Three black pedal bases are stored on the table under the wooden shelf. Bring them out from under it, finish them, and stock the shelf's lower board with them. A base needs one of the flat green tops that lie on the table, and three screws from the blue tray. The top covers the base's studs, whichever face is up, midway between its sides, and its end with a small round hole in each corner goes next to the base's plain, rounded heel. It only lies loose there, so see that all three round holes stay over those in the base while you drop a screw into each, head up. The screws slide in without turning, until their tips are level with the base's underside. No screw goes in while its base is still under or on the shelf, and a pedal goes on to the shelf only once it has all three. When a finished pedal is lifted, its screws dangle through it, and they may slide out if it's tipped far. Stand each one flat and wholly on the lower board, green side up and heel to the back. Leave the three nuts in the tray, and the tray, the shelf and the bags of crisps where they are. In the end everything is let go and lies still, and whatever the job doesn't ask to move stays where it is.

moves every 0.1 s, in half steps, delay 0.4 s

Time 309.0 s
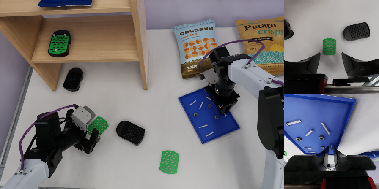C562 R563711341500600498589501545018 L440704324547560564578506437078

L497496508
hold
hold
hold
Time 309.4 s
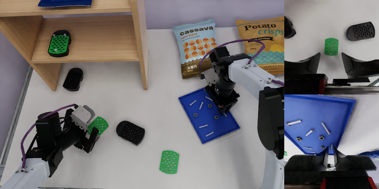C562 R563710341500600499589501545018 L438704325544560567579509440078

hold
R502504499 L513510509491506500500
R502510499498500501500 L524520522483510502500
R502510499 L531526532480514501500
